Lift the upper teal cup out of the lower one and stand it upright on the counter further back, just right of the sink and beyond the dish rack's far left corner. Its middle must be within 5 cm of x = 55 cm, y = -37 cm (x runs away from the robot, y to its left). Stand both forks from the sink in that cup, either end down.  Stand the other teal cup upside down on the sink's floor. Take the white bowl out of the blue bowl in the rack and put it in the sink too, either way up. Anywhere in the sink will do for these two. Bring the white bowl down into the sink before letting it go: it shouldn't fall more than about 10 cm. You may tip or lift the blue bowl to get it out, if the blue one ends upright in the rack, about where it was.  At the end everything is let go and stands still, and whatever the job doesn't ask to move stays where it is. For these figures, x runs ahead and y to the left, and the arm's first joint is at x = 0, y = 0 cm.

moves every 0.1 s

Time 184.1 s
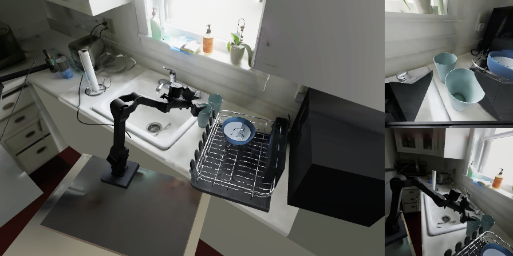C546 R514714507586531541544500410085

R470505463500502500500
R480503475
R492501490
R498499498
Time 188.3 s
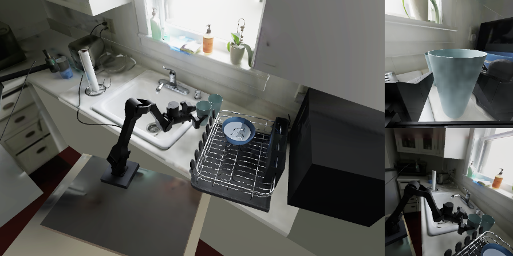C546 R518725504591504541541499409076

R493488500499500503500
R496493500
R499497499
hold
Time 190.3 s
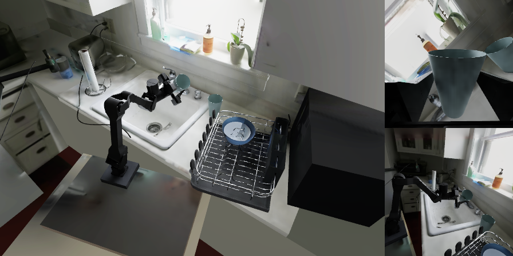C546 R482697535571498570549573452076

R449468524522486519500
R447469521521485520500
R447469518520485520500
R450471514519486521500
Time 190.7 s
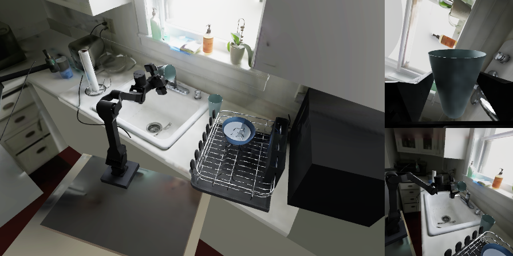C546 R461685543558494581532594485076

R452472510517486520500
R455474507515487519500
R459476504513488518500
R463480503511489516500
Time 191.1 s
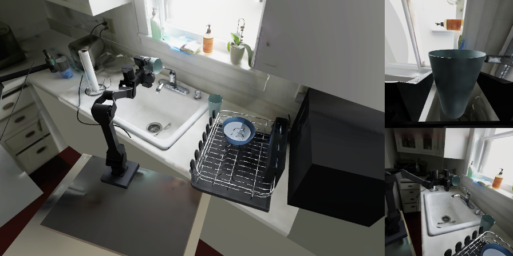C546 R443674546546490588506599508076

R469482501509490514500
R476486500507493511500
R483489499505495508500
R489494500503496505500
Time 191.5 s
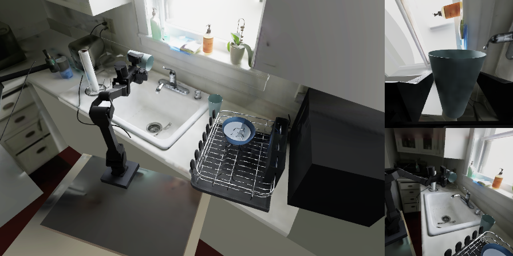C546 R434669546540488591491598517076

R496497500
hold
hold
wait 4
R500502503
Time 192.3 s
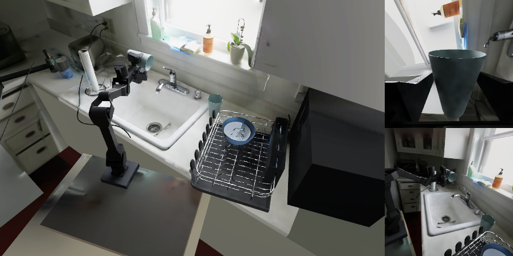C546 R433668546539488591489598518076

R498508512499497504500
R495518523499494508500
R492527534499492513500
R491538543497490517500
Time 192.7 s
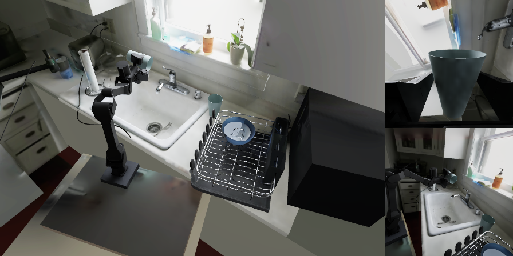C546 R431677556533494594475596515076

R489547549496488521500
R486558552495487524500
R485569552494488527500
R484578549493489529500
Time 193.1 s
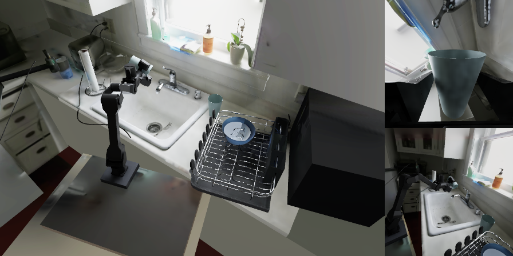C546 R425702576517510598442582501076

R483585544491489531500
R483590538489490531500
R483592531488492531500
R482591523488494531500
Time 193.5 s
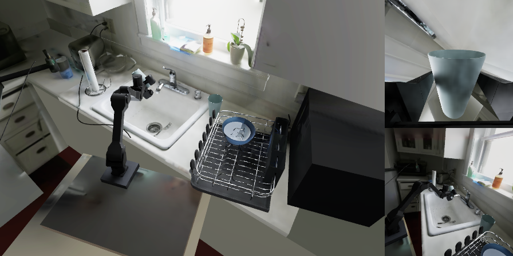C546 R418738589497528596414548483076

R483589514487495529500
R484582507488496527500
R486571502489498523500
R489558498490499519500
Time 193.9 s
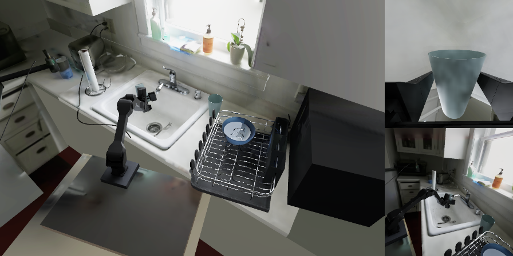C546 R412770591482540590404512476076

R493542497492499514500
R495525498495499508500
R498510499498500503500
hold
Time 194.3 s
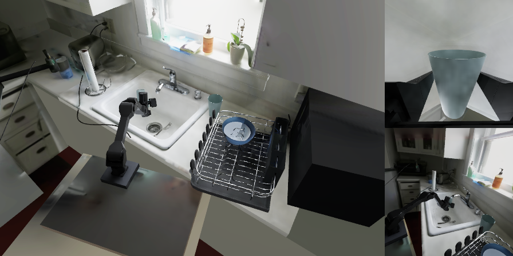C546 R410778590478544587403501475076

hold
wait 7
R500505500500500500508
R501510501
R500511501
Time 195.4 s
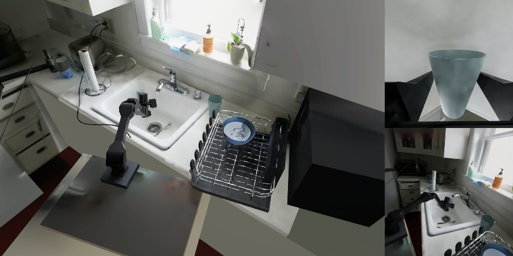C546 R410781590478544587403501475077

R500510500
R500509500
R500509500
R500507501
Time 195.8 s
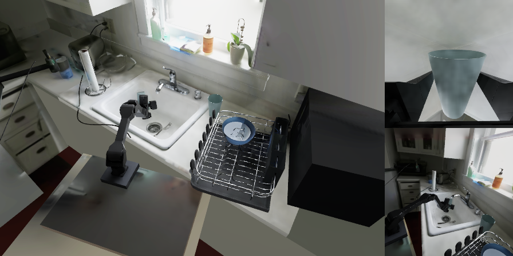C546 R410784590478544587403501475077

R500505499
R501504496
R501504494
R502503496
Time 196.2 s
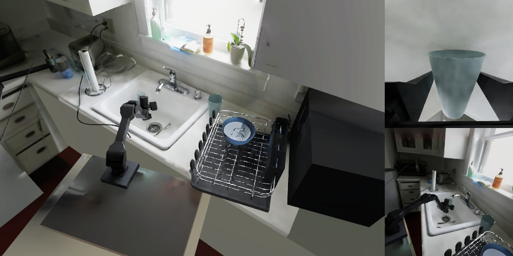C546 R410785589478543587403501475077

R501504496
R501504496
R500504496
R501504496500500500514
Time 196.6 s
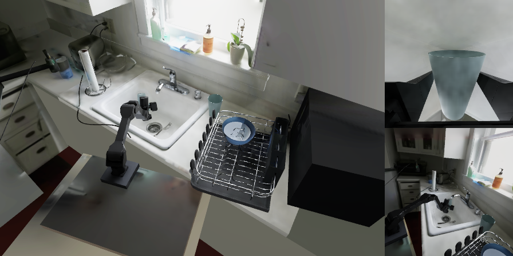C546 R411786588478543588403501475078

R500505496
R500505495499500500496
R500504495499500500495
R501503496
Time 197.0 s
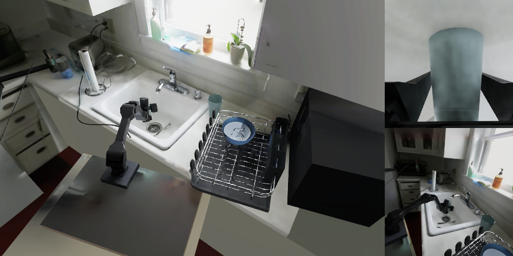C546 R411787586478543587403500475080

R500504496500500500496
R501503496500500500495
R500503497
R501502498
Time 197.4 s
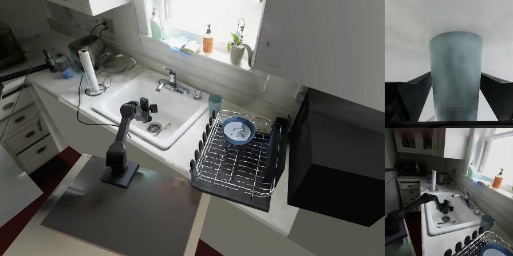C546 R411788585478543588403501476077

R500502499
hold
R499502499
R499502499
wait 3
R500500500500500500509
R500500500500500500509
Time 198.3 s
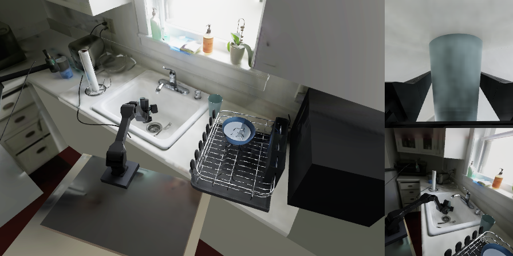C546 R411788585478544587403501475084

R500499500500500500505
hold
R501495496
R502490492
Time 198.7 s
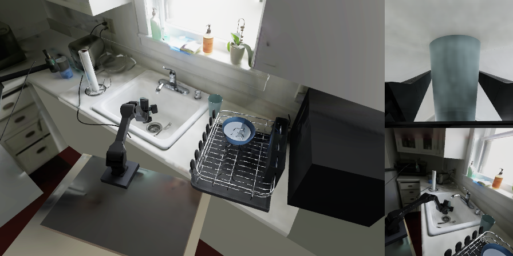C546 R412787583478544587403500476087

R502491493
R502491493
R502490491
R501493492
